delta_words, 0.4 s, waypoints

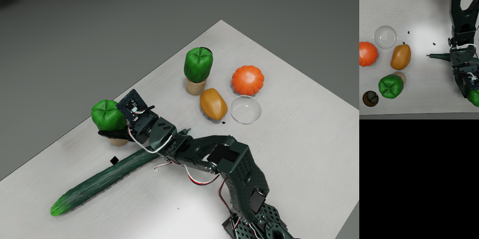R -128 448 244, -78 13 61, 61 1 79, 66. Camera 553, 2 89 45, 100 -2 0

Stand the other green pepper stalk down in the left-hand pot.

R left 1 down 6 tipaway 0 close 4
